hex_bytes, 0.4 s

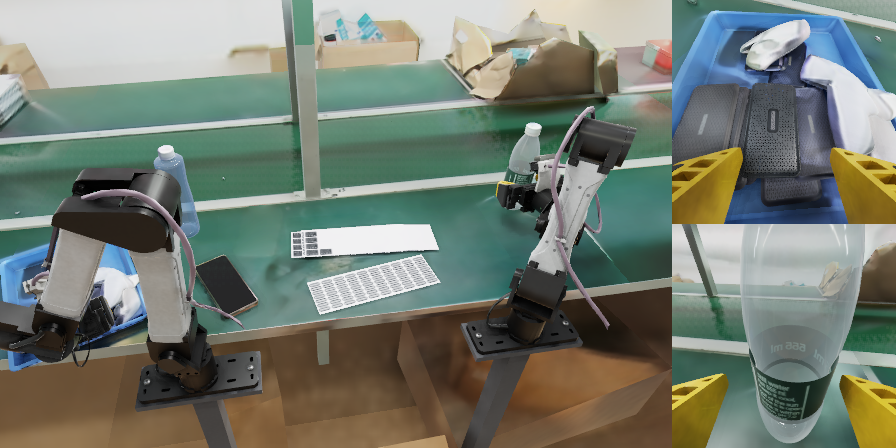R 452 665 954, -26 12 96, 96 -2 26, 93. L -493 717 575, -33 59 73, 88 -8 46, 72. Camera 754, 0 64 77, 100 0 0

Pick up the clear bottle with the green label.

8098058CF8088037FE1AC9FD8BC67F79482A85E3A4
